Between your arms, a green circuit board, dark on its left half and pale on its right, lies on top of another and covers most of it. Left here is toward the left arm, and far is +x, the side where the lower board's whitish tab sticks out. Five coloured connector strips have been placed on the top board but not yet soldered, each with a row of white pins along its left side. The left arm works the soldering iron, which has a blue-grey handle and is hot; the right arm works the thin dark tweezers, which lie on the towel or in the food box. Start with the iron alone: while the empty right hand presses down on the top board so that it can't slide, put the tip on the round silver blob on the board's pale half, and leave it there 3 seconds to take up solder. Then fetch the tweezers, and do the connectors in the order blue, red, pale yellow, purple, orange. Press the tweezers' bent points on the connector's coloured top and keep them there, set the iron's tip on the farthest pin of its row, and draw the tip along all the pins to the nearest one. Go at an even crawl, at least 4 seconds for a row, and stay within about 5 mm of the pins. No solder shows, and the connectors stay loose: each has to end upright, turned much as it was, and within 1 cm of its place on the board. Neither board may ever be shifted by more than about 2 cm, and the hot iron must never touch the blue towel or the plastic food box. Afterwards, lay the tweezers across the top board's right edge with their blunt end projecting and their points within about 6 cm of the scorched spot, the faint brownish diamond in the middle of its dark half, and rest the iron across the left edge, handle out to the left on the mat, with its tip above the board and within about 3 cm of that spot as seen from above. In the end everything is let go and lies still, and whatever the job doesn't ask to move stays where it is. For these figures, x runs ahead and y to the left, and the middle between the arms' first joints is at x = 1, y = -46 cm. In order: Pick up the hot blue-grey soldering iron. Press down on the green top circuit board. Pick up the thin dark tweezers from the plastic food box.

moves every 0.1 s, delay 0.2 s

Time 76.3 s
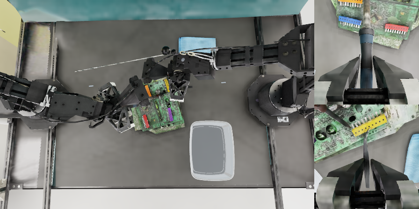C579 R515686302508600499514500599005 L467671278519597518544508411018

R497477497501499506496 L475482476499496495490
R503481482500494502496 L481492465499494496490
R508485467500489498496 L492499459499492496490
R506487451500484495496 L508507469499493497490
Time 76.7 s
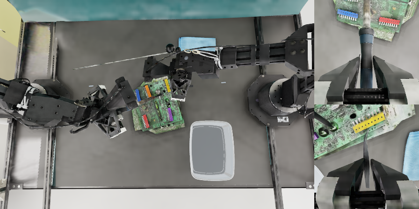C579 R516682301505600499513500599005 L462663270526595517548502412018

R501487443500482494496 L520512480499496498490
R493488447500484495496 L520510493500499500490
R486490455500487496496 L513507499500501501490
R488497472500492498496 L507506504501504503490
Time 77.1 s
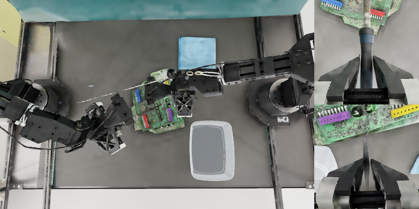C579 R519679283514599501493500600005 L464667261527595517552501414018

R492501485500496500496 L505507506501506504490
R495504493 L504507506500507504490
R496505496 L504507506500507505490
R497504496 L503505506500504503490
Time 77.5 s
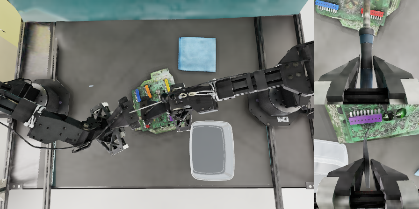C579 R517680277517598503486500599005 L465669262524596516544504410018

R499504497 L503504505500501502490
R499502497 L502502502
R499500497 L502502502
R499499497 L502502503
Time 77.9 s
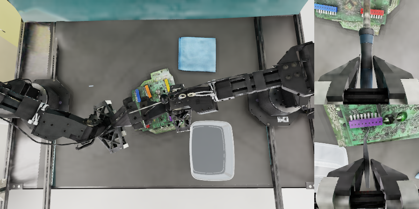C579 R517682277517599502486500599005 L465670263523596515539505408018

R498498497 L502503502
R498498497 L502501502
R498499497 L502500501
R498499498
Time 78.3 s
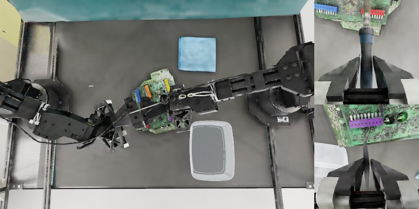C579 R517682277517599502486500599005 L465671264522596515540506408018

R498498499
R498499499 L502499500
hold
R498499499
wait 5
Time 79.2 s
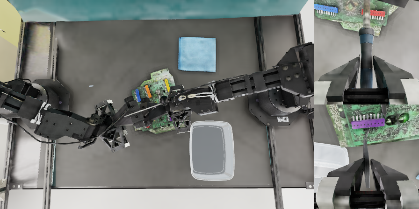C579 R517682276516599502486500599005 L465671264522596515540505408018

hold
R501501500
R502503500
R503508499
R505513499
R506513499 L499501501501502501490
R506512500 L499502500501503502490
R506508500 L498503501501503502490
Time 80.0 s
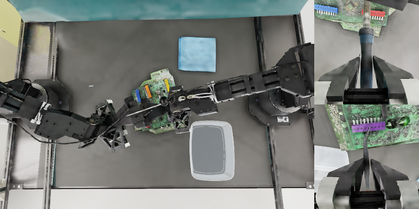C579 R516683276515599502486500599005 L466671264522596515540505408018

R505506500 L499502500
R506504500
R506503500 L499501500500501501490
R505503500
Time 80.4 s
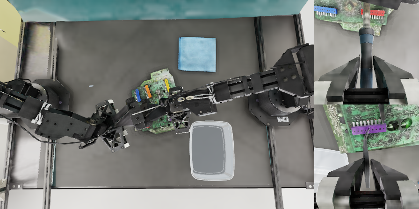C579 R516685276515599502486500599005 L465671264521596515537507407018

R505503500 L499501500500502501490
R504503501
R504503500 L500500499
R503501500 L499500498500502500490
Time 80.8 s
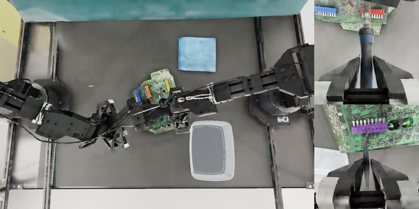C579 R517686276515599502486500599005 L465672264521597515535507407018

R502501500
L500500498
L499500498501502500490
L499500498
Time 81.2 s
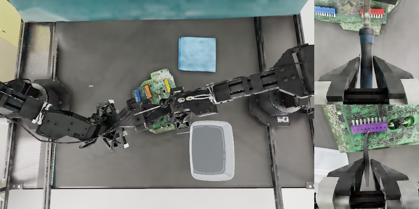C579 R517686276516599502486500599005 L465672264521597515534507406018

L500499498500503500490
L500500497
L499500497500502500490
L499500497500502500490
L499500498501502500490
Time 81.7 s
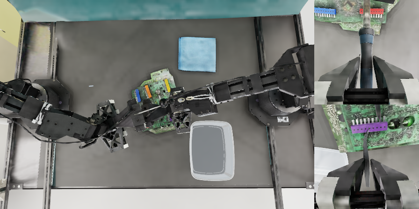C579 R517686276516599502486500599005 L465672264521597515532507406018

L501500499
L500501499500502500490
L500500500500502500490
L500500499500502500490
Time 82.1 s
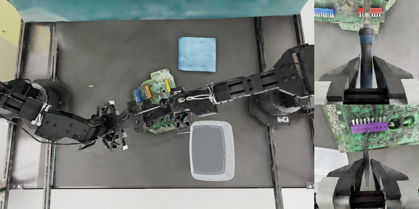C579 R517686276516599502486500599005 L465672263521597515530508405018

hold
L500500499500502500490
hold
L499500499500502500490
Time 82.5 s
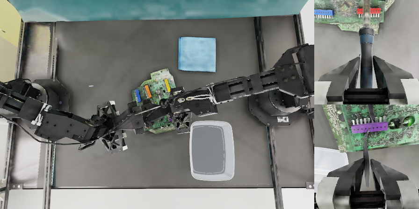C579 R517686276516599502486500599005 L465672263522597514529508404018

L499500498
L499500498501502500490
hold
L499501500501502501490
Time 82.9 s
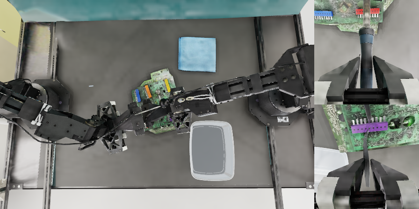C579 R517686276516599502486500599005 L465672262522597514527508404018

hold
L500500500501502501490
L500500500501502500490
L500500499500503500490
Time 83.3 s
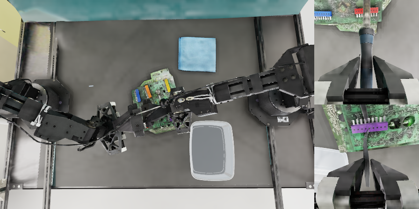C579 R517686276516599502486500599005 L465672262522597514525509404018

hold
L500500499
R500501500 L500500499500502500490
hold
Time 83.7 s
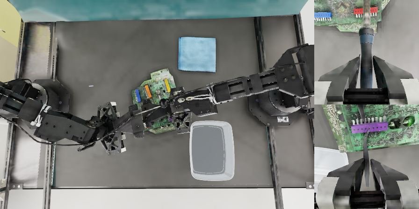C579 R517686276516599502486500599005 L465672262522597514523509403018

L500500499
L499500499500502500490
hold
L500500498500502500490
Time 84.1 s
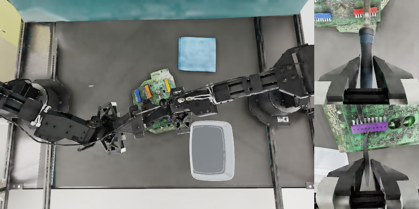C579 R517686276516599502486500599005 L465671262522596514522509403018

hold
L500500500501502500490
hold
L500500499501503500490
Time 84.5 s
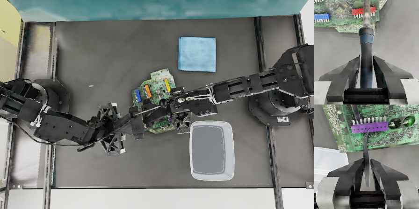C579 R517686276516599502486500599005 L465671261522596514520509402018

hold
hold
L500501500501502500490
hold
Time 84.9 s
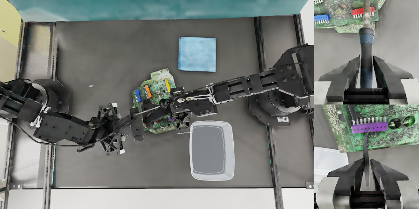C579 R517686276516599502486500599005 L465671261523596514518510402018

L500500500500502500490
L500500499500503501490
hold
hold
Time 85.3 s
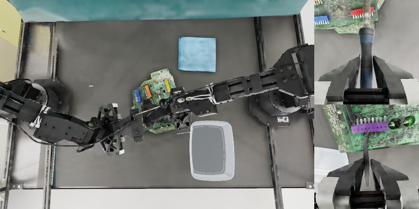C579 R517686276516599502486500599005 L465672261523596513515510402018

hold
hold
hold
hold
R500499500 L501496500500500498490
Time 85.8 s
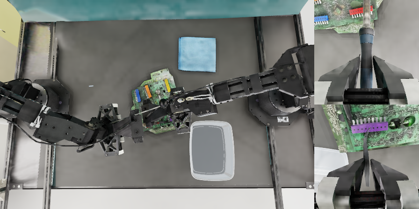C579 R517686276516599502486500599005 L465672261522597513514510402018

L502491499499500497490
R498490500499501503496 L498482500498498495490
R496481499499500506496 L493475501497496492490
R494479504499501505496 L475476507497487493490
R491478509499502505496 L457483511498481495490
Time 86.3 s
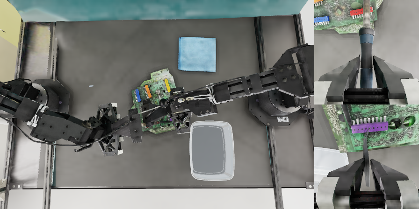C579 R518686276515599502486500599005 L465667261526596512517508402018

R481482525500507500496 L454493521498472496490
R470484540500510497496 L458501528498467497490
R458489547500512495496 L478510535498467497490
R452492547500513493496 L494517538499470498490
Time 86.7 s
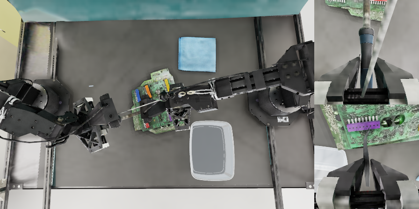C579 R513681281517599501491501600005 L450663266528595517548502412018

R453492537501510495496 L503516531500481500490
R457491530501508496496 L502513520500491502490
R471494519501505498496 L498514511501501505490
R483496512501504500496 L496514508501507507490
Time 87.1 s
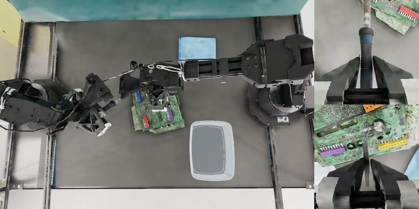C579 R498681294526597498504501600005 L449667276524595522569499427018

R492499507 L495514508501509508490
R496502504 L494513509501508508490
R497500504 L495511508501505506490
R499499504 L496508506501503504490
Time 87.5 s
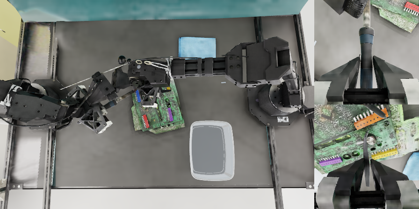C579 R495683296528596498507501600005 L449669278521596520561503421018

R499497503 L497507503501501503490
R499495503 L498506503
R499496504 L498505502
R499495503 L498505502
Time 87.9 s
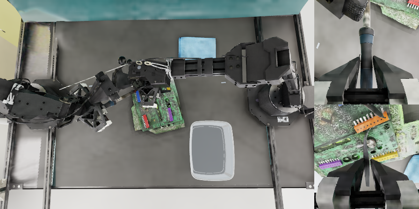C579 R495684296527596498507501600005 L448670279519596519558505419018

R499495504 L498504502
R499495503 L499502502
R499495502
R499495501
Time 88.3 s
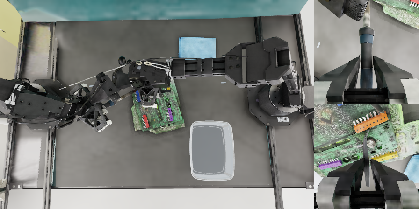C579 R495684296527596498507500600005 L448672279517597520558506419018

R499496501
R499495501
R499496500
R499496500
R499496500
R499497500
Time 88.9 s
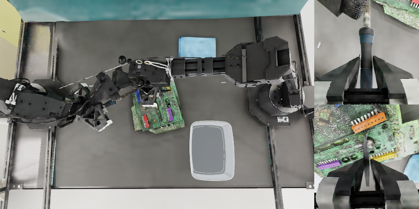C579 R495684297527596498507500600005 L448672279517597520558507419018

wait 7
R500501500
R502502500
R503508499 L499501500
R506514499
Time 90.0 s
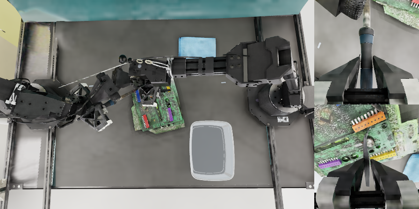C579 R495683297526597498507500600005 L448672279517597520558507419018

R505514499 L499502501500502501490
R505513499 L498503501500504502490
R504510499 L498503501499503502490
R504508499 L499503501
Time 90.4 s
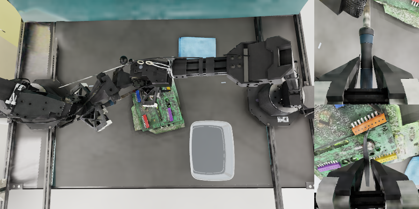C579 R495685297525597498508500600005 L447672279517597520556507418018

R505508499 L499502500
R504507499 L499501499500501501490
R504507499
R504506499
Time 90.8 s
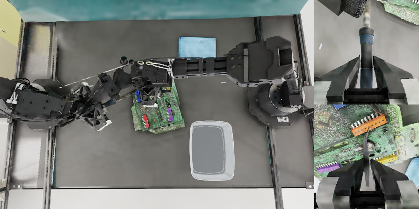C579 R495686297525597498508500600005 L447673280516597519554508416018

R503506500 L499501498
R501504500 L500500498500502500490
R501504500 L500500497
R501503500 L501500498
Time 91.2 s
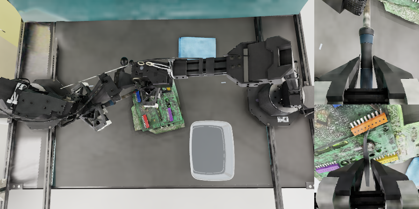C579 R496687297525597498508500600005 L447673280515597519554508416018

R501503500 L500500498
R500503500 L500500497500502500490
R501503500 L500499496
R501502500 L500500497500503500490
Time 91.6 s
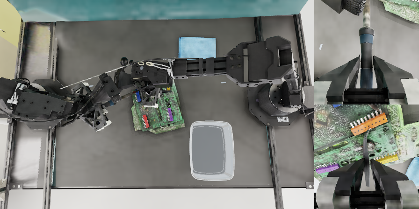C579 R496687297526597498508500600005 L447673279515597519553508415018

R500502500
R500502500
L500500499500501500490
hold
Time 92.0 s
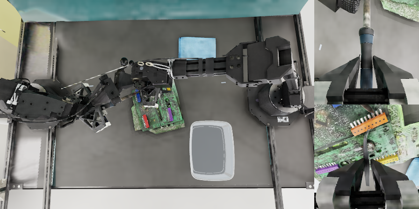C579 R496687297526596498508500600005 L447673279516597519551508414018

L501499498500502500490
L501499498
L501499498500502500490
hold
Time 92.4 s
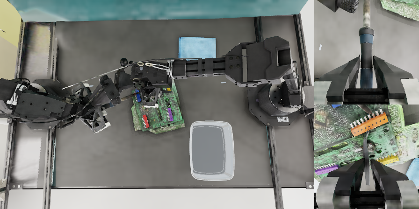C579 R496688297526596498508500600005 L447673278516597519550509414018

L500499498500502500490
hold
L501499498500502500490
L501499498
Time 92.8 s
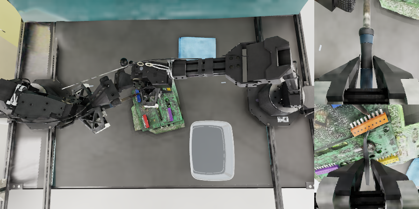C579 R496688297526596498508500600005 L447673278516597518548509413018

hold
L501499499501502499490
L501499499
L501499498
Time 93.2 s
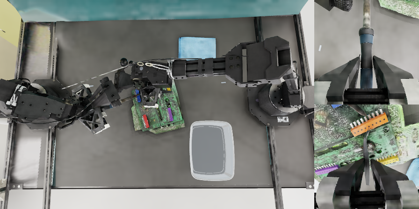C579 R496688297526596498508500600005 L447673277516597518547509412018

L501500499500502500490
hold
R500500500
L501500499500501500490
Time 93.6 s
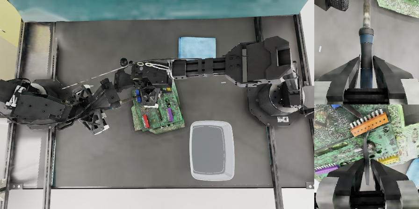C579 R496688297526596498508500600005 L447673277516597518545509411018

hold
L501499499500502500490
hold
L500500498500502500490
L501499498
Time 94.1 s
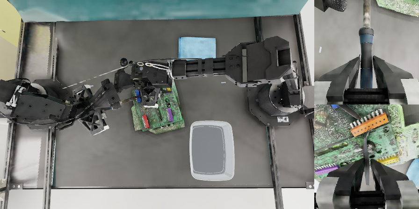C579 R496688297526596498508500600005 L447673277516597518543510410018

L501499498500502499490
L501499499500502500490
L500499499
L500499499501502500490
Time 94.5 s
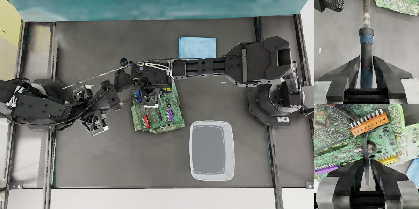C579 R496688297526596498508500600005 L447673276517597518541510409018

hold
L500500499500502500490
R500500500
L500500501500502500490
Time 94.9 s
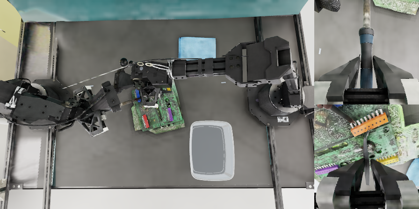C579 R496688297526596498508500600005 L447673276517597518540510409018

L500500500
hold
L500500499500501500490
L499500500501502500490
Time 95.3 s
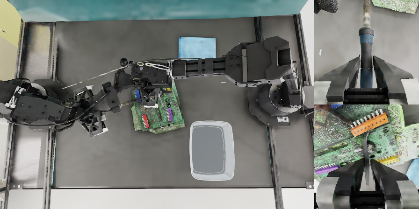C579 R496688297526596498508500600005 L447673276517597518538510408018

L500500499
L500500499501502500490
hold
hold
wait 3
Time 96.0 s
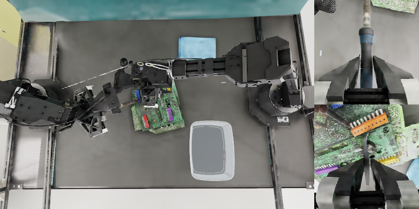C579 R496688297526597498508500600005 L447673275518597518536511407018

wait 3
L500497500499501499490
R500499500 L501494499498501497490
R499493500500500502496 L500487500497500495490
R497485500500500504496 L501481500497499492490
R497480499500499506496 L495491496497501492490
R497477499500497507496 L488504492497503491490
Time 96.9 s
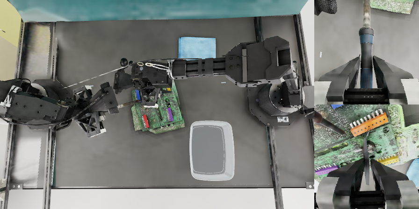C579 R496688297526597498508500600005 L448669275523596516535507407018

R501481495499491511496 L482517488498505492490
R508488491499485513496 L480522487498505492490
R514492485498478517496 L486522492499503494490
R518494480498473519496 L492520497499502497490
